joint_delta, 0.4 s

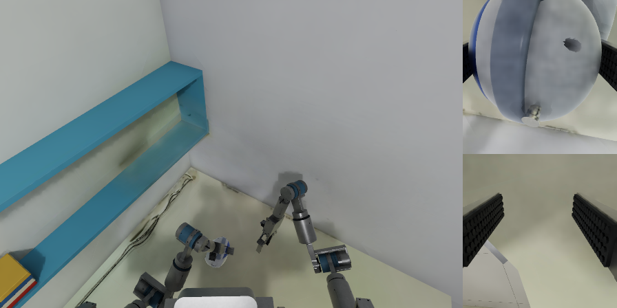R joints 154 -82 -110 -71 49 134 -10, 401 -185 162, -20 20 -96, 67 -68 -29, 59. L joints 45 109 116 95 -4 -121 -20, 396 15 157, 33 -15 -93, 27 96 -6, 88. Camera -64 -27 1299, 69 -1 -73, -2 -100 0

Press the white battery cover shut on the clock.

R499503500498500500497502 L486541523452603494300459
